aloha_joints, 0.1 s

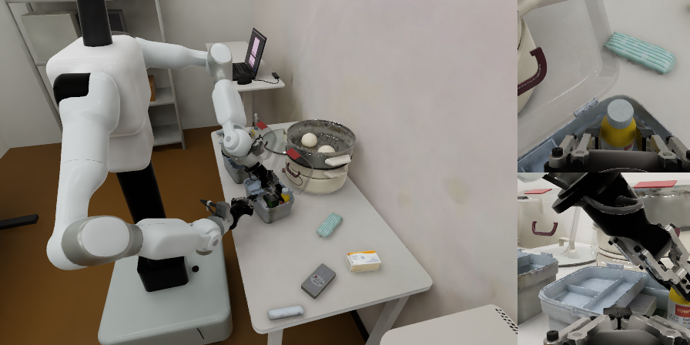R joints -64 31 -19 94 41 27 -9, 426 -117 98, 66 72 -20, 74 -68 0, 0. L joints 160 86 -87 -83 -125 -1 -49, 528 -135 88, 59 -24 -77, -38 -93 0, 39. Camera 268 -931 822, 16 79 -59, 98 -20 0
[2.789, 1.496, -1.516, -1.450, -2.180, -0.022, -0.848, 0.44, -1.112, 0.549, -0.327, 1.646, 0.708, 0.479, -0.155, 0.00]

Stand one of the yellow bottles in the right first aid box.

[2.797, 1.503, -1.509, -1.437, -2.178, -0.021, -0.847, 0.57, -1.112, 0.545, -0.329, 1.648, 0.708, 0.469, -0.155, 0.00]
